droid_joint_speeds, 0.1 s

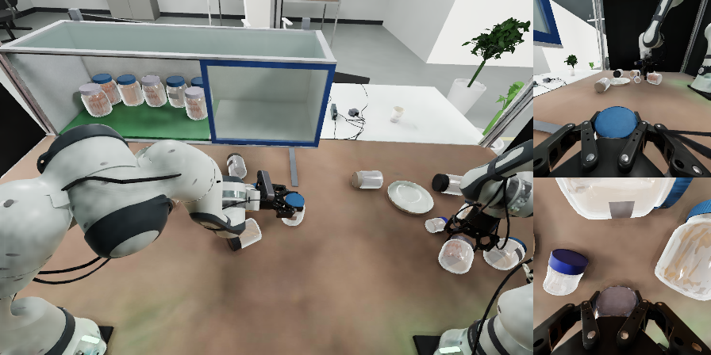R joints 2 10 -24 -150 10 146 9, 331 -672 32, -22 12 -97, -66 -75 6, 73. L joints -74 46 29 -109 -145 120 146, 458 -96 103, 19 -95 -26, -98 -20 0, 71. Camera -144 34 822, 71 -1 -71, 2 -100 3

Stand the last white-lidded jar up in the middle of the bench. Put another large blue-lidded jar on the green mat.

[0.07, -0.31, -0.07, -0.30, -0.33, 0.30, 0.30, 0.29, 0.00, -0.14, 0.02, -0.08, 0.08, 0.02, -0.02, 0.30]
